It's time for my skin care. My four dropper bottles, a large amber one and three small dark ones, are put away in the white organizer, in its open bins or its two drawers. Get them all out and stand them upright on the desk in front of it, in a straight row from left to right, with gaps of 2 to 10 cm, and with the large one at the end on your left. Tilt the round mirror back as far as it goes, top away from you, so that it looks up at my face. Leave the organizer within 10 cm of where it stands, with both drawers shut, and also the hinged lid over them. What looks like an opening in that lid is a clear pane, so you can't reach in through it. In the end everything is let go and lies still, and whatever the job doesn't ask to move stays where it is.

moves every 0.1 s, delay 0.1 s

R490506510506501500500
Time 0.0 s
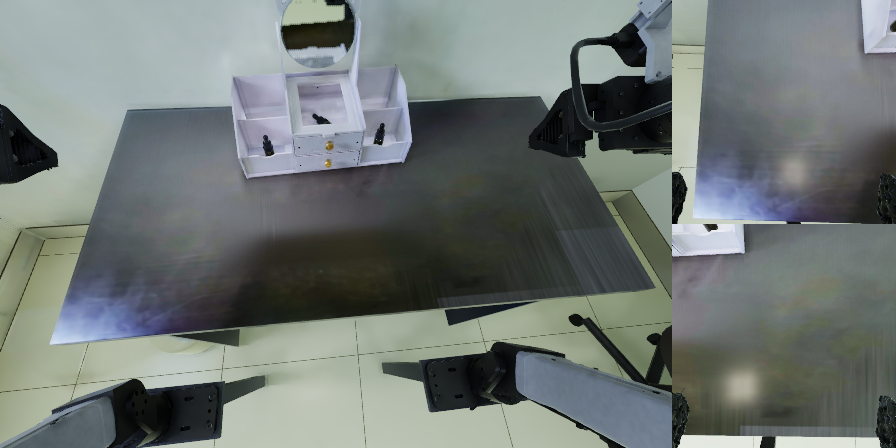C564 R577567313496588547600501507094 L414566299495587549599500510094

R480512520512501501500
R472517524515501501494
R471511526518502501494
R473505527519504501500
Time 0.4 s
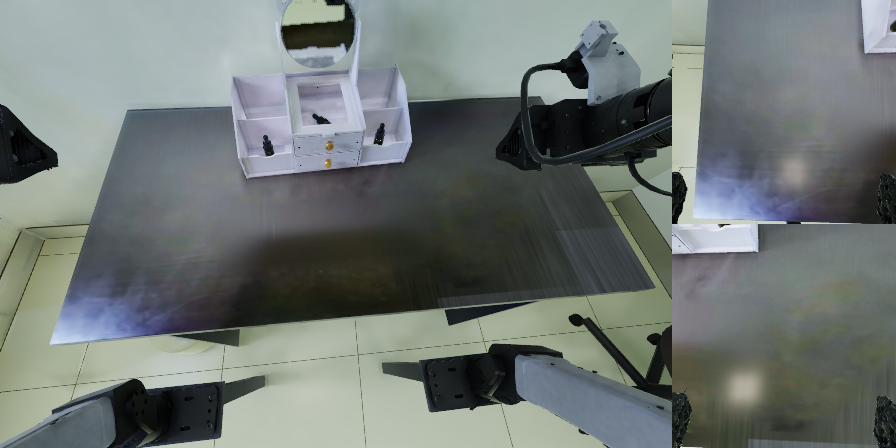C564 R570576316494587549599502510090 L414566299495587549599500510094

R473506527518505502488
R473508526517505502494
R473509525517505502494
R472508525516505503488
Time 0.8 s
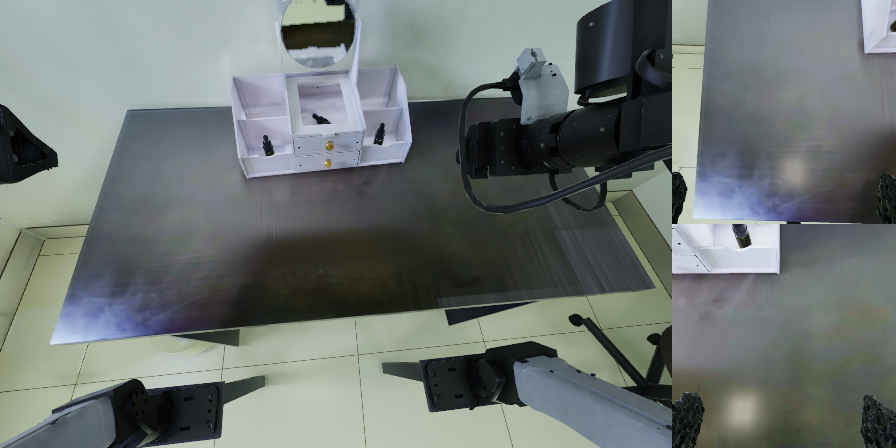C564 R559585321492583556599501512080 L414566299495587549599500510094

R471506525516505503494
R471505526516505503493
R470509526515504503488
R470513527514504503494
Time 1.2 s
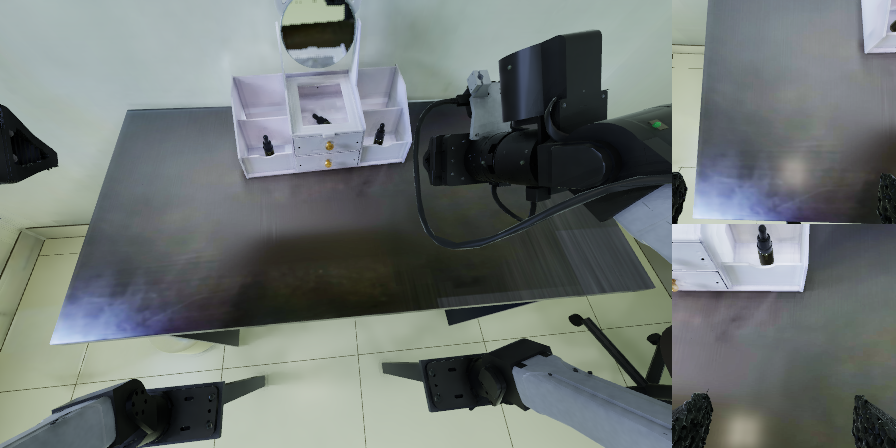C564 R549592325491577563599501513067 L414566299495587549599500510094

R470516527513504503492
R468515526513504503488
R468513526513504504494
R467513526513504504493
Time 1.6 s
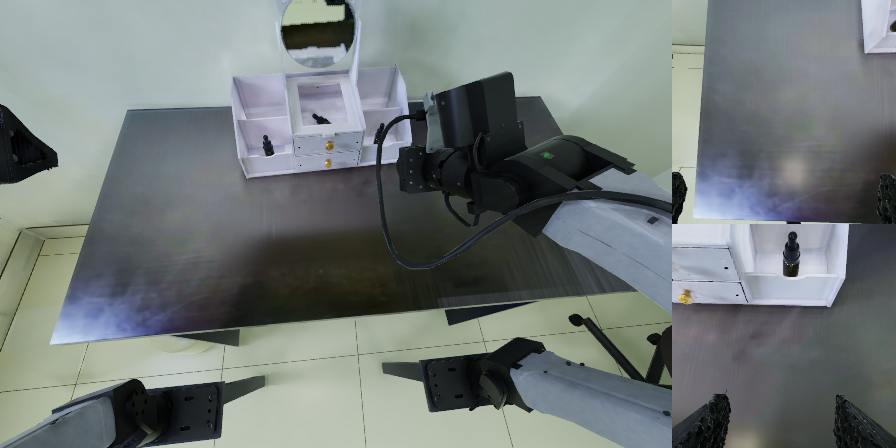C564 R538601330490573567599500515052 L414566299495587549599500510094

R468514525513504504492
R467514524513504504493
R467514523513504504500
R467514523513504504500
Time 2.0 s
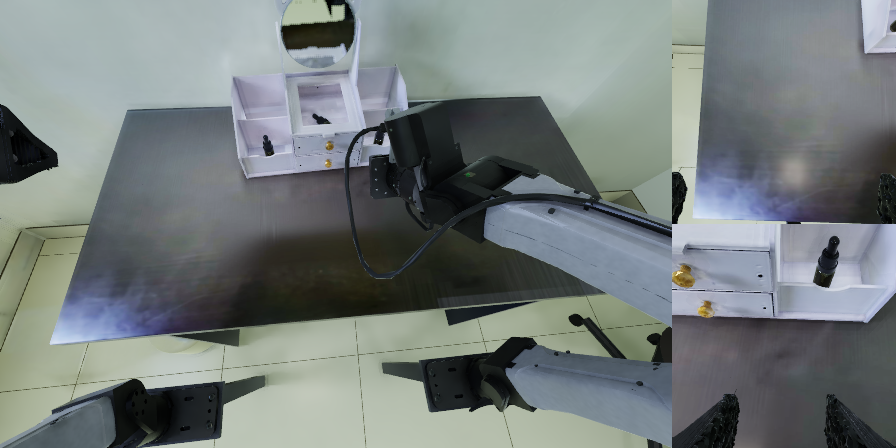C564 R526611335488568572599500516045 L414566299495587549599500510094

R468516522513504504500
R468517521513503504500
R479508516511503504500
R479507515509503503500
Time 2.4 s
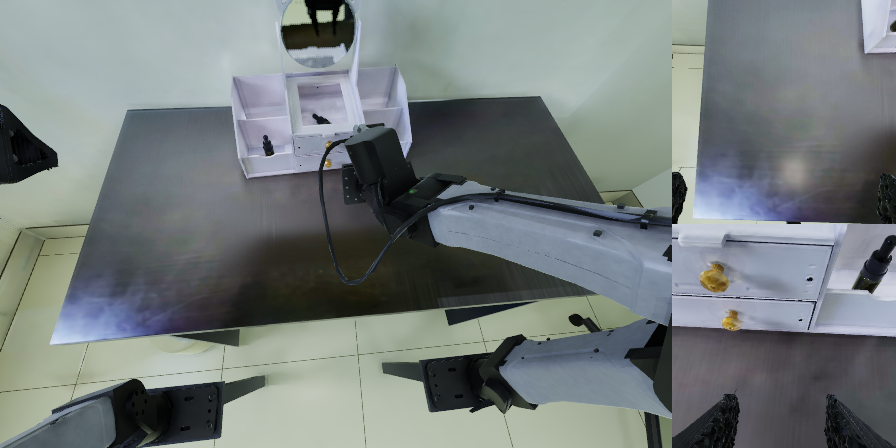C564 R517619338488564576599499517045 L414566299495587549599500510094

R478508516508504503500
R474514516507503502500
R474510516506503502500
R478498520508503504500
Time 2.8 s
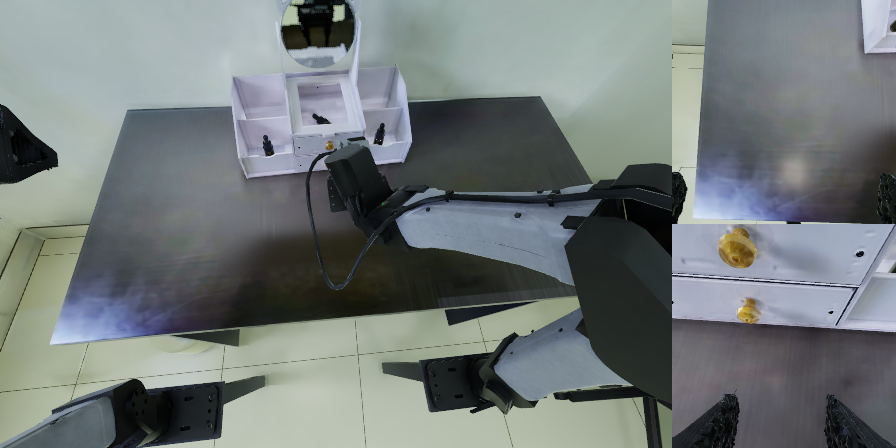C564 R511628339488564576598497517045 L414566299495587549599500510094

R482491523508503505500
R485492522507503505500
R488494519506503504500
R490495517506503503500
